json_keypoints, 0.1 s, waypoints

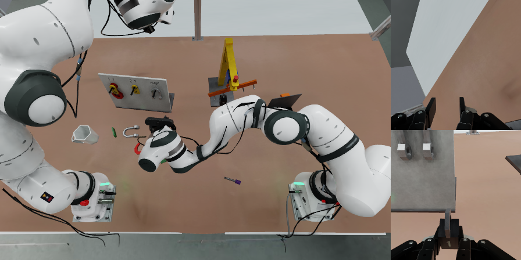R 330 182 59, 78 -8 -62, -10 -99 -1, 27. L 704 284 347, 51 50 -70, -51 -49 -71, 38. Camera -53 19 935, 36 1 -93, -1 -100 -1
{"right": {"points": [236.9, 190.7, 133.9, 332.5, 204.9, 59.1, 327.7, 158.3, 58.8]}, "left": {"points": [643.7, 223.7, 431.4, 689.9, 269.8, 326.7, 719.0, 297.8, 367.7]}}

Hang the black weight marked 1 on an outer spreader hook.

{"right": {"points": [234.3, 183.4, 139.8, 329.0, 183.2, 65.3, 326.8, 163.3, 65.3]}, "left": {"points": [643.2, 224.1, 431.0, 690.3, 269.5, 326.4, 719.5, 297.2, 367.4]}}
